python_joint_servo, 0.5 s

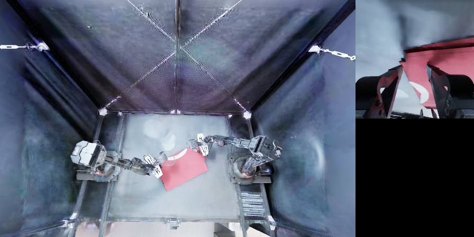R joints -32 1 46 35 25 -77, 138 -148 28, -2 42 -91, -97 -24 -10, 39. L joints -9 8 39 38 37 -76, 19 112 29, 33 -27 -90, 78 62 10, 38. Camera -172 5 1140, 44 -2 -90, 1 -100 3
right.servo_j([-0.562, 0.018, 0.806, 0.618, 0.429, -1.344])
right.gripper.move(0.039)
left.servo_j([-0.152, 0.138, 0.678, 0.659, 0.639, -1.331])
left.gripper.move(0.038)

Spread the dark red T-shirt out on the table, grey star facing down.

right.servo_j([-0.564, 0.021, 0.810, 0.633, 0.425, -1.350])
right.gripper.move(0.038)
left.servo_j([-0.154, 0.136, 0.684, 0.676, 0.629, -1.340])
left.gripper.move(0.037)
